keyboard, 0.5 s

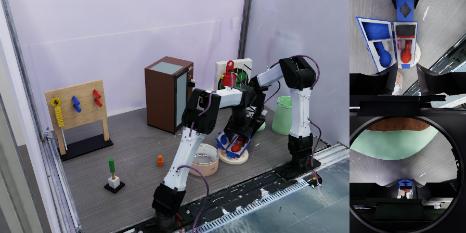R 346 825 1191, -15 96 -24, 84 0 -55, 38. L 269 776 1069, 20 93 29, 84 -1 -54, 53. Camera 853, 0 52 85, 100 0 0

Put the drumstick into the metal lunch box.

R> x38 L> d1 f26 s1 k1 j1
